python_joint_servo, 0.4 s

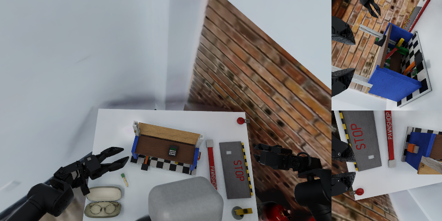R joints 48 -60 -47 -140 -1 27 65, 351 -353 228, 40 30 -86, 91 -14 38, 20. L joints -112 109 -147 -124 -110 3 32, 335 207 213, 47 -83 -28, 75 55 -36, 47. Camera 75 47 1248, 41 -1 -91, 1 -100 2
right.servo_j([0.831, -1.051, -0.820, -2.446, -0.010, 0.468, 1.139])
right.gripper.move(0.020)
left.servo_j([-1.953, 1.897, -2.567, -2.168, -1.917, 0.060, 0.560])
left.gripper.move(0.047)

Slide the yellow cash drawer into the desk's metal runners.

right.servo_j([0.858, -0.983, -0.836, -2.384, -0.038, 0.323, 1.183])
right.gripper.move(0.032)
left.servo_j([-1.862, 2.064, -2.434, -2.286, -1.723, -0.123, 0.420])
left.gripper.move(0.048)
